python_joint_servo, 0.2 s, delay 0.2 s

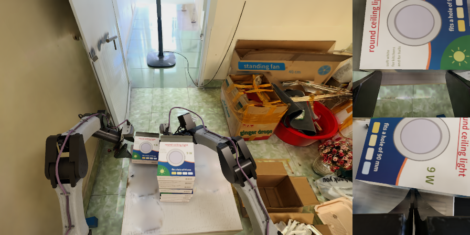R joints 28 146 110 -17 -65 -45, 427 76 35, -19 92 -34, 98 18 -7, 0. L joints 3 130 100 -63 54 93, 426 214 57, 0 -81 -59, -100 -1 1, 87. Camera -60 16 835, 66 -2 -75, -1 -100 2
right.servo_j([0.483, 2.542, 1.928, -0.294, -1.129, -0.791])
right.gripper.move(0.000)
left.servo_j([0.044, 2.264, 1.741, -1.107, 0.939, 1.626])
left.gripper.move(0.087)

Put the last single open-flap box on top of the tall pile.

right.servo_j([0.486, 2.519, 2.094, -0.473, -1.238, -0.846])
left.servo_j([0.056, 2.171, 1.768, -1.161, 1.053, 1.566])
